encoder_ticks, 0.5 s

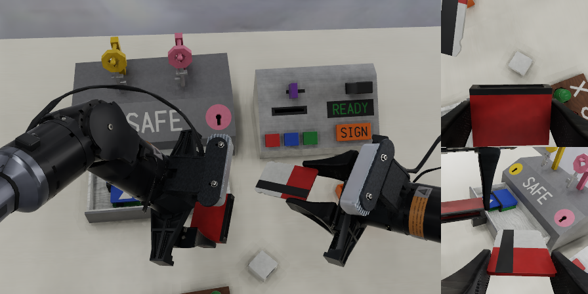R joints 7 79 -30 -78 -39 42, 277 -79 187, 49 75 -45, 87 -48 15, 47. L joints -31 95 -63 -35 54 95, 257 41 155, 0 -52 -85, -97 22 -13, 63. Camera -16 37 729, 55 -2 -84, -4 -100 0
2123,2947,1709,1166,1604,2529,47,1695,3123,1334,1653,2661,3130,63

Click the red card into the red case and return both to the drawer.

2059,2960,1726,1047,1406,2506,2,1695,3123,1334,1653,2661,3130,22
